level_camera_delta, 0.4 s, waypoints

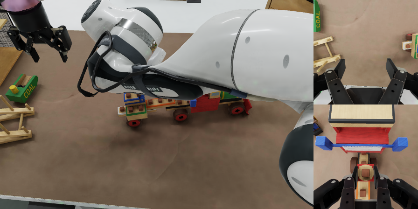R 28 575 496, 51 85 7, 13 1 -99, 30. L -312 450 516, -1 100 0, 100 1 -4, 78. Camera 703, -3 79 61, 100 4 0

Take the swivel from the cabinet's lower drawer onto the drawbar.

R489510505499501503470 L500500500500500500499
